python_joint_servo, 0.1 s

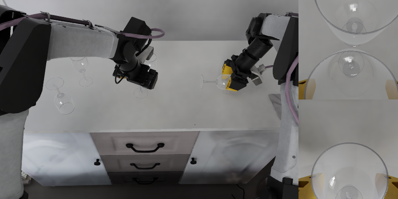R joints -11 145 120 -71 -20 81, 461 -313 35, -4 36 -93, -100 4 6, 57. L joints -33 121 87 -30 -4 -7, 425 19 91, 41 -18 -89, -43 -90 -2, 80. Camera -80 -5 602, 63 -2 -78, -2 -100 1
right.servo_j([-0.192, 2.536, 2.096, -1.245, -0.344, 1.412])
right.gripper.move(0.057)
left.servo_j([-0.576, 2.111, 1.522, -0.525, -0.068, -0.113])
left.gripper.move(0.080)

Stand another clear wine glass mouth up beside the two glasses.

right.servo_j([-0.125, 2.384, 1.981, -1.159, -0.310, 1.401])
right.gripper.move(0.051)
left.servo_j([-0.568, 1.959, 1.511, -0.612, -0.073, -0.122])
left.gripper.move(0.086)
